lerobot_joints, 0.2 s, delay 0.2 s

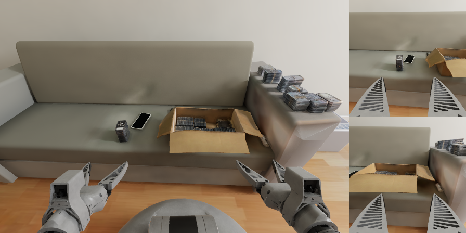R joints -126 7 8 -162 2 -18 8, 337 -269 179, 92 -2 -38, -2 -100 2, 119. L joints 128 -4 -7 -163 -4 17 -5, 333 261 188, 93 1 -38, 2 -100 0, 119. Base. Camera 43 24 629, 79 0 -61, -1 -100 -1
{"right_j1.pos": -126.1, "right_j2.pos": 6.7, "right_j3.pos": 8.1, "right_j4.pos": -162.0, "right_j5.pos": 2.1, "right_j6.pos": -18.0, "right_j7.pos": 8.3, "right_grip.pos": 99, "left_j1.pos": 128.4, "left_j2.pos": -4.2, "left_j3.pos": -7.3, "left_j4.pos": -163.2, "left_j5.pos": -4.3, "left_j6.pos": 16.9, "left_j7.pos": -5.4, "left_grip.pos": 99, "forward.pos": 0.0, "left.pos": 0.0, "turn_left.pos": 0.0}

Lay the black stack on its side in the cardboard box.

{"right_j1.pos": -126.1, "right_j2.pos": 6.7, "right_j3.pos": 8.1, "right_j4.pos": -162.0, "right_j5.pos": 2.1, "right_j6.pos": -17.9, "right_j7.pos": 8.3, "right_grip.pos": 99, "left_j1.pos": 128.4, "left_j2.pos": -4.2, "left_j3.pos": -7.3, "left_j4.pos": -163.3, "left_j5.pos": -4.3, "left_j6.pos": 16.8, "left_j7.pos": -5.4, "left_grip.pos": 99, "forward.pos": 15.6, "left.pos": -12.4, "turn_left.pos": 0.4}
